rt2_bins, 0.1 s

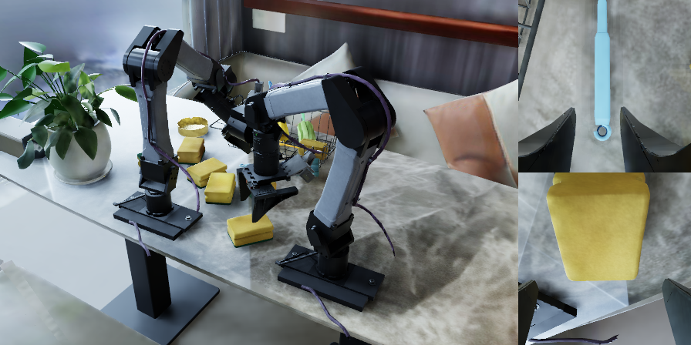R 38 -13 85, 0 -1 -100, -68 -74 1, 87. L 303 146 76, 21 -72 -66, -96 -29 2, 31. Camera -791 -494 757, 75 42 -52, 48 -87 0

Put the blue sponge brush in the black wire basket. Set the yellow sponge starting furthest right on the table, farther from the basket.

0 128 129 128 129 128 128 1 128 128 128 128 128 128 166
